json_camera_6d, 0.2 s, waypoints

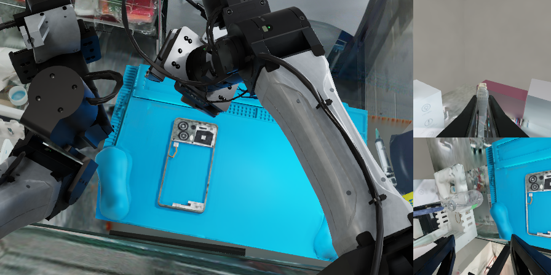R -49 -75 750, -55 10 83, 75 50 43, 59. L -211 -169 678, -40 -89 24, 91 -35 22, 12. Camera 852, 9 -47 -88
{"right": {"position": [-0.049, -0.075, 0.750], "rotation": [0.371, -0.860, 0.351, 0.751, 0.500, 0.432], "gripper": 0.059}, "left": {"position": [-0.211, -0.169, 0.678], "rotation": [0.112, -0.308, -0.945, 0.911, -0.349, 0.222], "gripper": 0.012}}

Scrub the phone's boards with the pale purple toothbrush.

{"right": {"position": [-0.049, -0.075, 0.750], "rotation": [0.367, -0.860, 0.354, 0.750, 0.499, 0.435], "gripper": 0.060}, "left": {"position": [-0.211, -0.167, 0.683], "rotation": [0.121, -0.306, -0.944, 0.910, -0.347, 0.229], "gripper": 0.000}}
